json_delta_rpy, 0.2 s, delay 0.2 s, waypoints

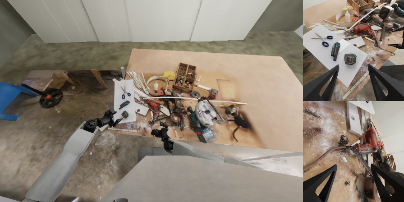R 350 -1 60, 78 31 -54, 62 -40 67, 88. L 399 325 212, 52 -52 -67, -73 -68 -4, 76. Base. Camera 163 58 949, 44 1 -90, 0 -100 -1

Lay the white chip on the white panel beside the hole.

{"right": {"position": {"x": 6.4, "y": 4.2, "z": 2.1}, "rotation": {"roll": 11.1, "pitch": 12.5, "yaw": -14.3}, "grip": 0.99}, "left": {"position": {"x": 0.1, "y": 0.0, "z": 0.0}, "rotation": {"roll": -0.1, "pitch": 0.0, "yaw": 0.0}}}
